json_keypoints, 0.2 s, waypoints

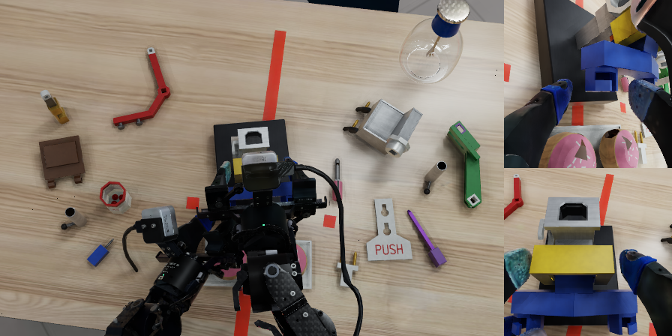R 327 1 125, 86 18 -48, 21 -98 0, 73. L 264 38 79, 88 -35 -33, -4 -73 69, 49. Camera 60 -25 895, 32 4 -95, 12 -99 0
{"right": {"points": [224.1, -21.2, 182.5, 317.7, 46.1, 125.4, 337.0, -44.8, 125.5]}, "left": {"points": [159.1, 80.2, 118.7, 263.2, 13.0, 103.1, 265.6, 63.3, 55.7]}}

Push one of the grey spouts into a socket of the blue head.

{"right": {"points": [223.7, -20.8, 182.0, 317.1, 48.4, 125.7, 337.3, -44.9, 125.5]}, "left": {"points": [159.7, 80.2, 120.7, 264.3, 12.8, 106.0, 266.4, 65.2, 56.8]}}
